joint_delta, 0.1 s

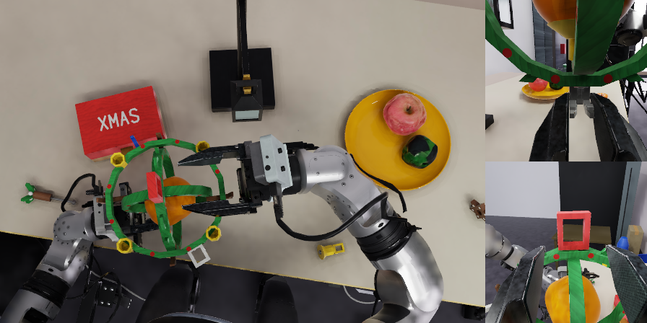R joints -72 -43 38 -3 80 20 53, 224 63 299, -32 93 16, 95 32 -1, 48. L joints 3 48 -12 -3 -58 -28 -65, 210 103 134, 32 -91 28, -94 -33 1, 16. Camera 136 -17 828, 23 5 -97, 19 -98 0

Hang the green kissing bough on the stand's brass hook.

R503498495492505498496501 L501502499495502502503484
